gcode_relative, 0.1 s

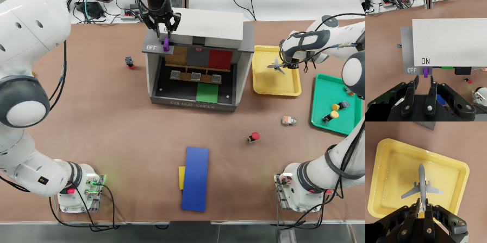R 608 -549 78, 13 2 -99, 97 18 14, 15. L 484 91 440, -1 -1 -100, -12 -99 1, 34. Camera -88 16 1042, 35 1 -94, 0 -100 -1

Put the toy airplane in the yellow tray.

T1 G91 G1 X0.0 Y0.0 Z0.0 A0.0 B0.0 C0.0 S0.3
T2 G91 G1 X1.3 Y-0.9 Z-0.1 A-0.2 B-0.1 C0.0 S34.3
